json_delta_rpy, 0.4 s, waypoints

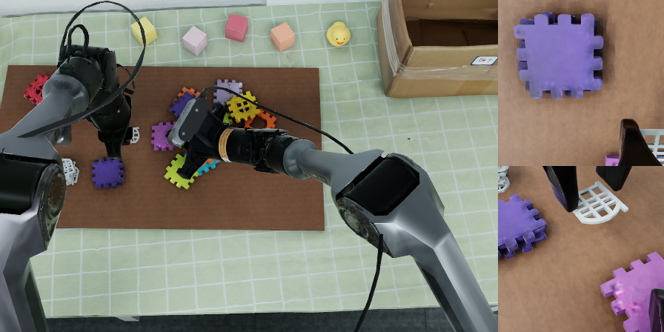R 400 151 30, 35 76 -55, 90 -44 -2, 0. L 396 239 60, 0 0 -100, 100 9 0, 27. Camera -3 24 971, 34 -1 -94, -2 -100 0

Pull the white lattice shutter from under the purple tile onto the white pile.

{"right": {"position": {"x": 5.8, "y": 10.8, "z": 32.5}, "rotation": {"roll": -1.6, "pitch": 0.4, "yaw": -0.5}}, "left": {"position": {"x": -25.0, "y": 49.1, "z": 17.0}, "rotation": {"roll": -0.1, "pitch": 1.0, "yaw": -12.5}, "grip": 0.16}}
